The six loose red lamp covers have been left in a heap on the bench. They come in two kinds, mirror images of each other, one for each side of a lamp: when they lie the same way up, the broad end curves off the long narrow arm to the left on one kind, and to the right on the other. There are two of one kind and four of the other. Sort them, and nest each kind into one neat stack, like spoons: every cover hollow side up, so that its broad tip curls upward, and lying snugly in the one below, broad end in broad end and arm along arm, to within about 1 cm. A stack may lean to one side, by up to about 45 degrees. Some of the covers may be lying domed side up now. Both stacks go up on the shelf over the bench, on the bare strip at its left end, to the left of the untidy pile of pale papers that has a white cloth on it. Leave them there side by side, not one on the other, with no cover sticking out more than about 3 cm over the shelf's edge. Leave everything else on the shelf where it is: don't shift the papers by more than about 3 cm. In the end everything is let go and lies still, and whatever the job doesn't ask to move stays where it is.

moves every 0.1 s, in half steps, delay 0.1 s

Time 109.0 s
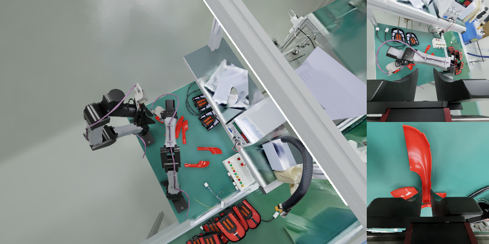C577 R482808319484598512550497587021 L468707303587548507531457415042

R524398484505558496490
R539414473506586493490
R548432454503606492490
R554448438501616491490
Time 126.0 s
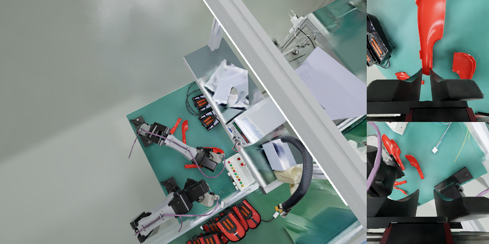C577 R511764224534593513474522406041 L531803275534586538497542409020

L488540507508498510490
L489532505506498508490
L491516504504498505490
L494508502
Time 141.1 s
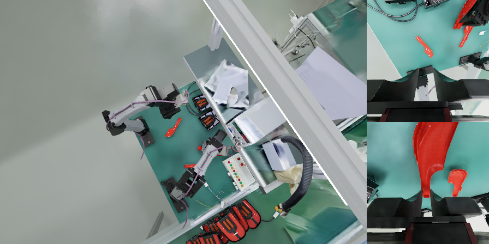C577 R531802276499600499488498401021 L482757320533594494526484405042

R510532492491494499490 L510562494524612501500
R507530491491496499490 L510564498524612501500
R507528491491496499490 L513566499526612500500
R504528490491496499490 L513566499526612500500
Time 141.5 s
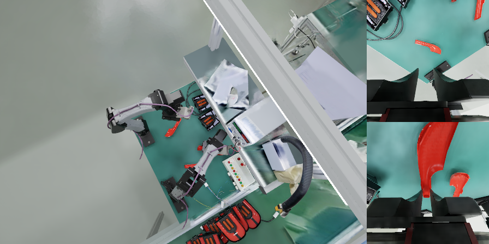C577 R532803276500600500489500401021 L484766318527596489472496404042

R504528490489496500490 L513566501529612501500
R502524490492498501490 L514566503528610504500
R501516493494498500490 L515566505528612504500
R502506495 L515566505526610504500
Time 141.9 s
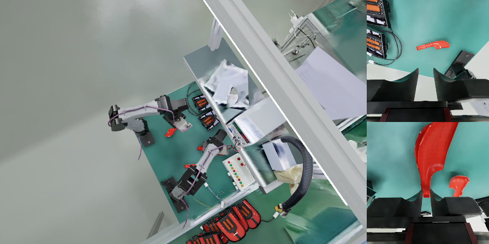C577 R532806275500600496490496401021 L486776317519597489426507433042

L515564505526610504500
L515560505522604506500
L512556504518598508500
L512556502516588506500
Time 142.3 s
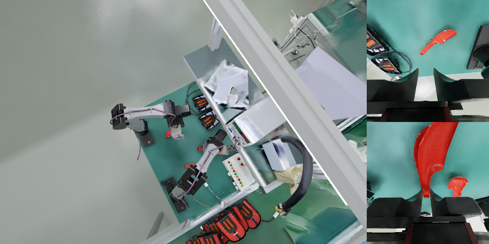C577 R533806275500600495491495401021 L488784318512599492402510480042

L510558498514580507500
L505562496510566509500
L500566496508556508500
L494550496505538507500
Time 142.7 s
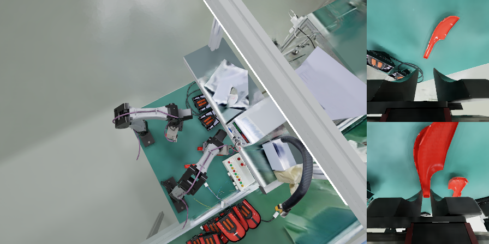C577 R533806275500600495491495401021 L491792319507600495402508518042

L490530496502524506500
L491516495500514504500
L493514494500508504500
L491514495500506504500
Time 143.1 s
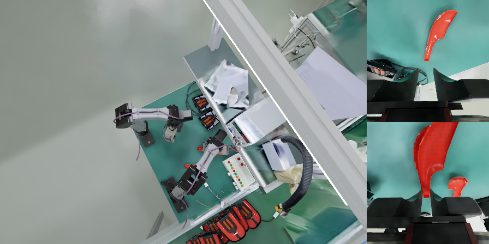C577 R533806275500600495491495401021 L491795319506600496404506529042

L491514495
L492512497
L497508497
L499504498
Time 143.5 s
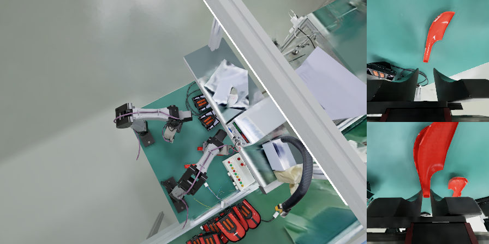C577 R533806275500600495491495401021 L490797318504600496405505531042

hold
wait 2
R499500503500500500522 L500524500
R499500503500500500522 L500548500
R485484491501498502518 L493560499
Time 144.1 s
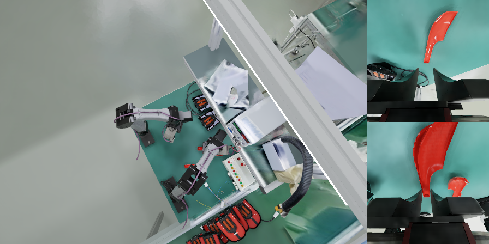C577 R533807275500600495491495401031 L491799318505600496405506531042

R471466482 L490558498499500503500
R462440455505496502500 L493548499
R459412439513494499500 L493542499
R486398415525494498500 L496534500
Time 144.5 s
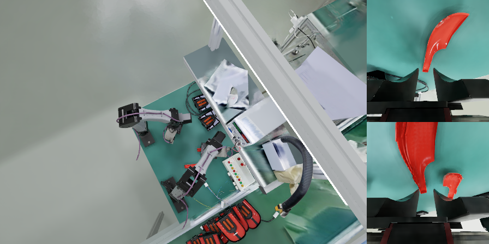C577 R529804269498600492491492401041 L490809318505600496405506531042

R514404392532496500500 L496528500
R530416386527500502500 L497516499
R532424396523500503500 L497508499
R526432418520498502500
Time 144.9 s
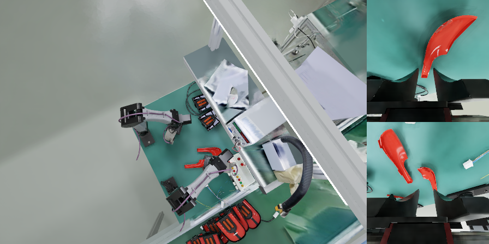C577 R533791250498600503485503401041 L489813318504600496405505531042

R523434430518496501500
R520434448516494496500
R520434459516494491500
R511448480513494490500
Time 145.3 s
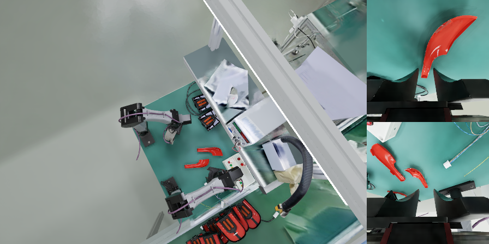C577 R536785236492599507481505402041 L489813318504600496405505531042

R507460497513494490500
R504468509511494491500
R504468509510496492500
R504468509509498490500
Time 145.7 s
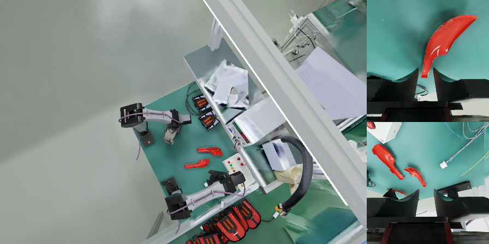C577 R537783233492599509482508402041 L489813318504600496405505531042

R504470509509498490500
R504474509508498492500
R502484506
R502494504
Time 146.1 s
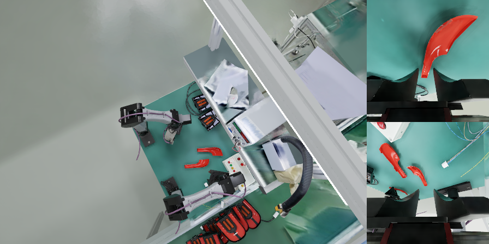C577 R537779234496599512484511402041 L489813318504600496405505531042

R498500501
hold
hold
L499504498498500501460
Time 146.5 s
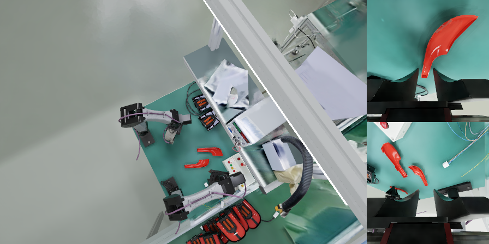C577 R537779234496599513484512402041 L489813318504600496405505531042

L499506498498500501460
L497506499498500501478
L495506498498498501480
L494480496497498503480
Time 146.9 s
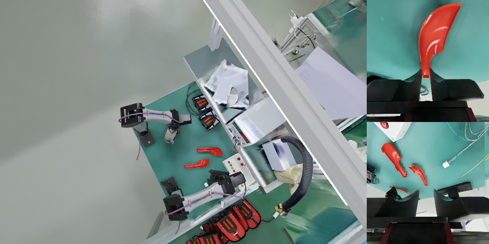C577 R537779234496599513484512402041 L490814318505600496405506532021

L492454497497498503480
L503414492496486502490
L529376492500474494490
L554384479502446488490
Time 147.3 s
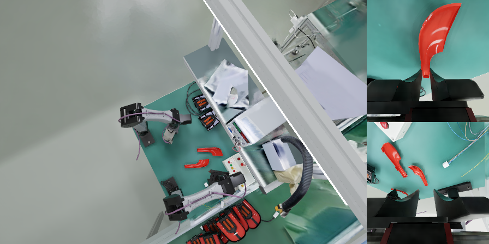C577 R537779234496599513484512402041 L486808317496600495405498530021

L559412469501424493490
L550446459502406499490
L542468456504396505490
L545476451505392502490
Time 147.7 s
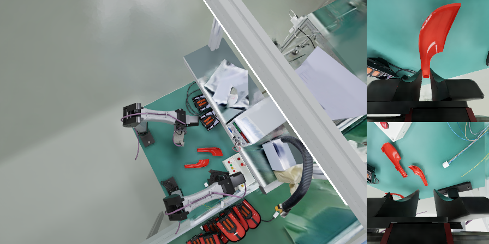C577 R537779234496599513484512402041 L496797312500600496400500499021

L550478449507390497490
L557480444510388494490
L559480439512386493490
L564480430511386491490
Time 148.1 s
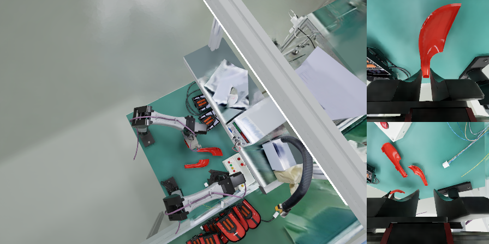C577 R537779234496599513484512402041 L504797303499600499413498452021

L566480425511388489490
L565478421508394488490
L559478419506400489490
L556480422504412490490
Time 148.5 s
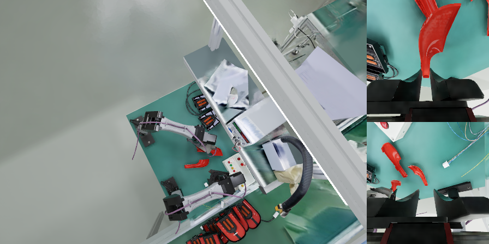C577 R537779234496599513484512402041 L515797290501600503446503416021

L556484427502422490490
L553490439502436490490
L549496451503446492490
L532492472504464494490
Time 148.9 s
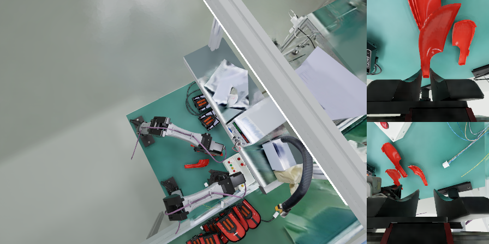C577 R537779234496599513484512402041 L524798278503600503478504403021

L520486490504476494490
L513480499504486494490
L513476501504492494490
L512478504504494494490
